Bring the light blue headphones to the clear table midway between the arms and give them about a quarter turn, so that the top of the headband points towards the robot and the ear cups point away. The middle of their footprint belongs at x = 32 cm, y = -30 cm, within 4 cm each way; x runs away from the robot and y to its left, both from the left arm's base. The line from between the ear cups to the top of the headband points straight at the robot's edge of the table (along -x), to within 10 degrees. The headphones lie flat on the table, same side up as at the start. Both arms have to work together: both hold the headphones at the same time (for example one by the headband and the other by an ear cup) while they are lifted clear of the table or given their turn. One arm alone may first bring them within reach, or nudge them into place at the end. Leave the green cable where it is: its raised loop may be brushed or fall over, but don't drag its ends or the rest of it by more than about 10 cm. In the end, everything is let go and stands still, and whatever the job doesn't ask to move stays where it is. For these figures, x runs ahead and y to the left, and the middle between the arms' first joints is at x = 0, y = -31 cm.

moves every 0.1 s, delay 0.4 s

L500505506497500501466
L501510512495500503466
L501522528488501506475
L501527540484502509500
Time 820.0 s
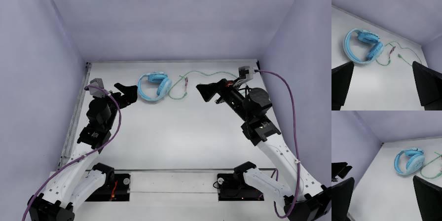C559 R537647370445495583570552549096 L458664375515504599580440490096

L501529550480503512500
L504530554477505514500
L504531550476506515500
L503529548476506515500
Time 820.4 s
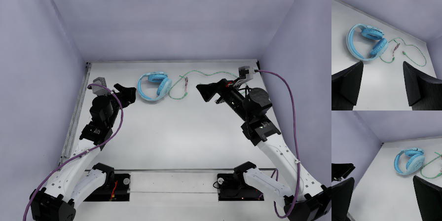C559 R537647370445495583570552549096 L458670379514513598582442496065

L501532544475505516500
L500536540473505516500
L498537535471505517500
L496537531470505517500
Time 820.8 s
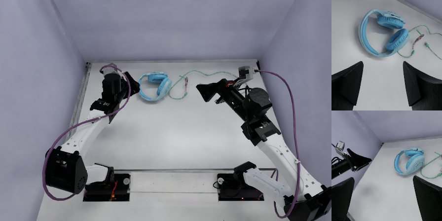C559 R537647370445495583570552549096 L459685397513542590589454508065

L494535524471504517500
L492534517471504516500
L489530507474503515500
L489525502476502514500
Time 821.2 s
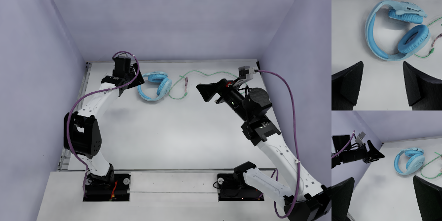C559 R537647370445495583570552549096 L461697411509566575594470514065

L488517495481502512500
L489510493486501510500
L489504490490501508500
L491499491494501506500
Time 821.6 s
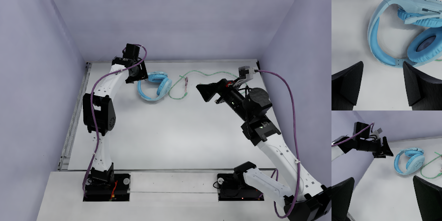C559 R537647370445495583570552549096 L463707421503583556598486515065

L493497495497501504500
L494497497498500504500
L495497499499500503500
L495496500
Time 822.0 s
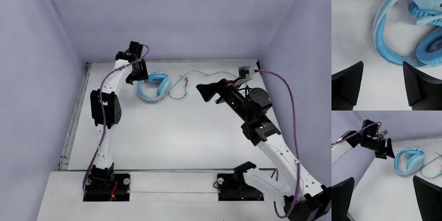C559 R537647370445495583570552549096 L461711421498589545599494516065

L496497501
L496497501
L496497501
L496497501
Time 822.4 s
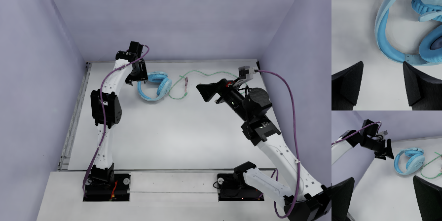C559 R537647370445495583570552549096 L461711419497590543599496516065

L496497501
L496496501
L496497501
L496497501
L496497501
L496497501
L496496502
L496496501
L496497501
L496497501
L496497501
L496497502
L496497502
L496497502
L496497502
R498503501498501500491 L496503504
R496505501496501499491 L495509506
R491512503492502498493 L495523509
R486517505488504497500 L495534513
R482520507484506496500 L495544515
R483519508483508496500 L493550515
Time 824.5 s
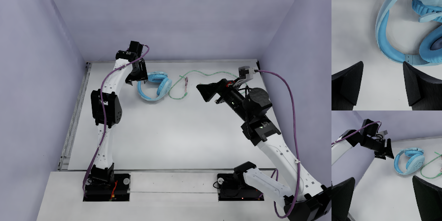C559 R537647370445496583570552549091 L460711420496590542599497516065

R486518509482510496500 L493548514
R488521509482511495500 L494543514
R488522509481511495500 L495532511503499500500
R488524508481510495500 L496523509504500500500
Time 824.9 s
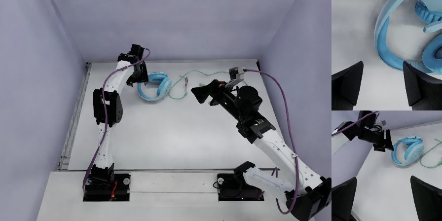C559 R531655371445509583573555542087 L460719422496591541599498515065

R488523507480510495500 L496514507503500500481
R488524506480510495500 L496508506503500500481
R488523505481510495500 L496504505502499500460
R489524504481510495500 L496504503501499500460
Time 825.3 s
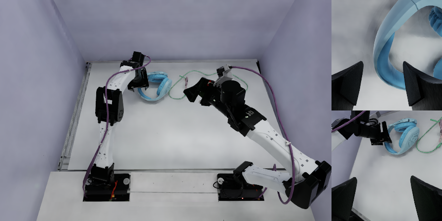C559 R526664373452528583578556526087 L460732424495591540599498515065

R490525503481510495500 L495505501500499501461
R490525503480510495500 L496505500500499501476
R490525503480510495500 L496505500500499501476
R490526502480509495500 L495505500500499501477
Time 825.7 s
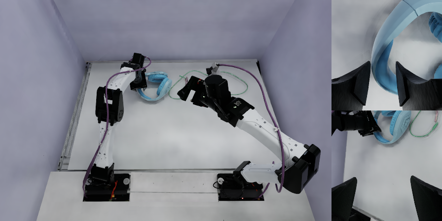C559 R521673374460548578583555509087 L460733425496590543599498515033

R491526500480509494500 L493505493
R492527499480509494500 L491504487
R492527498480508494500 L487502468
R492528497480508494500 L483499450
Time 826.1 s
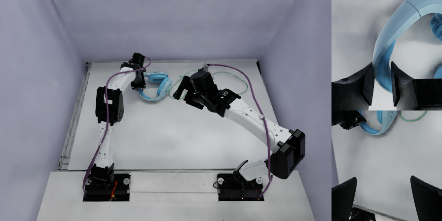C559 R517682376468565569586551492087 L460733425496590543599498515025

R492528495479507494500 L482498434496500501490
R492528494479507495500 L484497431497500501490
R493528493478507495500 L493496434
R495529493478507494500 L501495437
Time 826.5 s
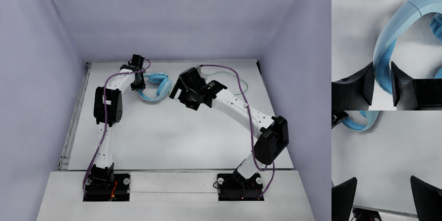C559 R514691377478579557587542476087 L459734423496589546599496515025

R497526493479507494500 L515495443
R498524493480507495500 L529495447
R501519491483506495500 L538495458
R502514493485505496500 L540496468
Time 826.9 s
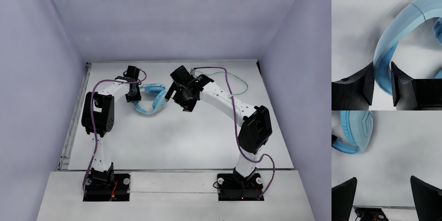C559 R511701377485589542587532463087 L454734402495591542599498516024

R504509494488505497500 L530496480501497498490
R505506495491504497500 L520496486501496498490
R506503495493503498500 L510496489500496498490
R505500495495502498500 L504496492500496499490
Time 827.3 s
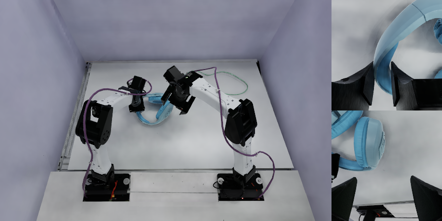C559 R508709376491596527587521455087 L462733387494590542599500513024

R504498497497502499500 L503496492500497499490
R504498498497502499500 L503496493
R504499498497502498500 L502496493
R504499499497502498500 L502496494
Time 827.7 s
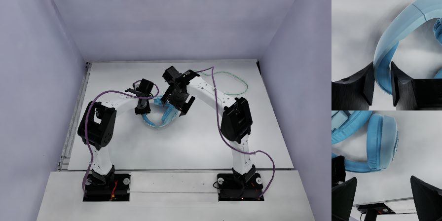C559 R508711376493598521586517452087 L468733384494590543599500514024

R505499499498502498500 L502496494
R505500499498502498500 L502496494
R505500498498502498500 L502496494
R505500498498502498500 L502496494
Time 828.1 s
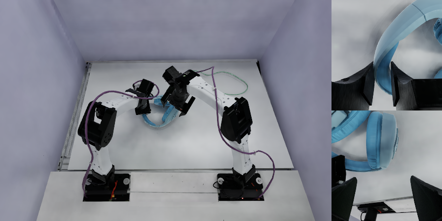C559 R508711375493598520586516452087 L468733384494590543599500515024

R505500498498502498500 L502496494
R505500498498501498500 L501497495
R505500498498501498500 L500497496
R505500498 L499497497
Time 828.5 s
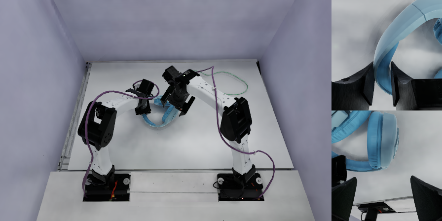C559 R508711375493598520586516451087 L468733384494590543599500515024

R505500499 L499497497
R504500499 L499497497
R504500499 L500497497
R504500499 L500497498
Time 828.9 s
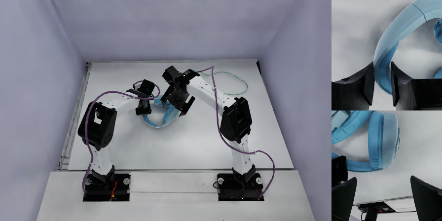C559 R508711375493598520586516451087 L469733383493590543599500516024

R504500499 L500497498
R504500499 L500498500
R504500500 L500498500
R503500500 L500498500
R503499500 L500497500
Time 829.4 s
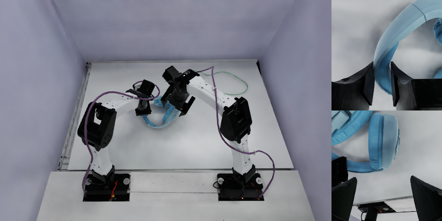C559 R508711375493598520586516451087 L468733383493590543599500516024

R503499500 L500497500
R503499500 L500498500
R501504499499502499500 L500498500501500499534
R499509499499503499500 L501498500501500499534
R497521499499504499500 L501498500501500499531
R494532499499505499500
R494542500499505499500 L500501502498504497500
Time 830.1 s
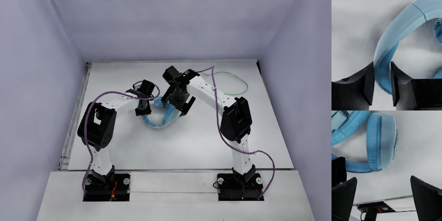C559 R509711375494598519586515451087 L468733383493590542599500516024

R493544503500505499500 L500501503496507496500
R493540506501504500500 L499503505493513493500
R492535507502503500500 L498503508490519491500
R493527506503502500500 L497504512488522490500
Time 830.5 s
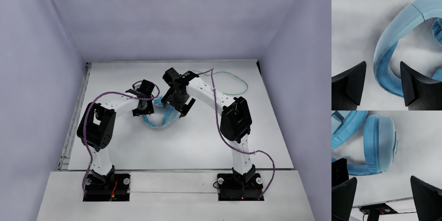C559 R508715375495598518584514447087 L468732382494590543599499516055

R495522505503502500500 L500505515486525490500
R497515503 L503509510487524492500
R498510501 L503510503487522494500
R499508500 L502509498491516496500
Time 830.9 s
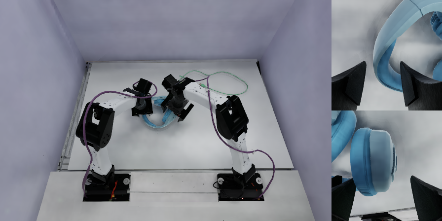C559 R507726375496599517582513444087 L468732382503593538600494507055

R501508499 L501506499494511497500
R502508498500500498460 L500506501496507498460
R502508497500500498460 L499505504497504498460
R502508497500499497460 L498505506498503498460
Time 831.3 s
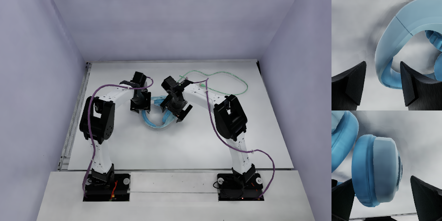C559 R506729377494598518580515443087 L468732386515595527599487491055

R501507498501499498460 L499506505498503498474
R501507498501499498460 L499506505498503499475
R501507498501499498460 L499506505498503499475
R501504498 L499503505498503499490
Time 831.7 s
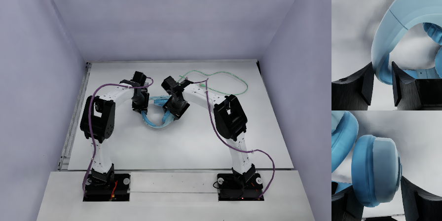C559 R506729377494598518580515442054 L469732384517596523598486486027

R501501498 L499499505498503499490
R502489498 L499488505498503499490
R501478498 L499476505498503498490
R501465499 L499467504498503498490
R501457499501498498490 L499460504498503498490
R502467499502498498490 L499469503499503498490
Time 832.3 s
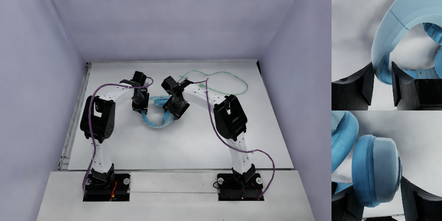C559 R506729377494598518580515442053 L469732385517596523598486486027

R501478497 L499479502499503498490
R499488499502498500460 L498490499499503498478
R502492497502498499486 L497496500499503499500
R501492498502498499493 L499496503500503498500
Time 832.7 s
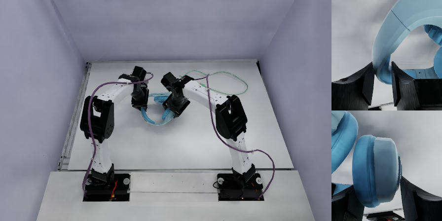C559 R507722377496598517580514441048 L469724386517596522598486487025

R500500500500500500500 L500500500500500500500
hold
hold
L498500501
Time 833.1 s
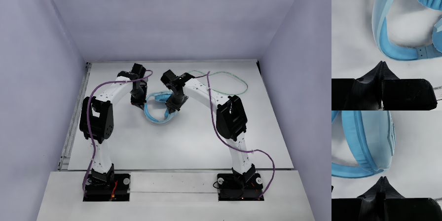C559 R506719377495598517579514441000 L469721385517596521598485487000

R499493499500497500540 L498494504500496499540
R500487501501495500540 L498488507500493498540
R505479510501491499540 L499487513501491498540
R509475517501486499540 L500485521502491497517
R513482519500486498540 L499489521502493498513
R517494515499488497527 L497496515500495499507
R515503504497491496508 L496505508498496500505
